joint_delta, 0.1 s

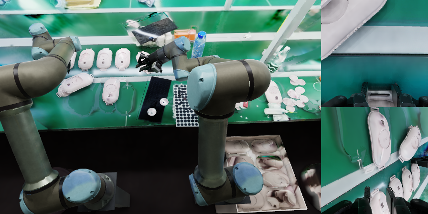R joints 98 -59 101 -154 -46 31, 621 110 128, 17 73 -66, 14 65 75, 26. L joints 102 -43 69 -117 -91 13, 715 595 10, 0 0 -100, 0 100 0, 37. Camera -101 28 948, 49 -3 -87, -4 -100 1

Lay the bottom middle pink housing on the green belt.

R500500500500500500499 L499498496508500499516
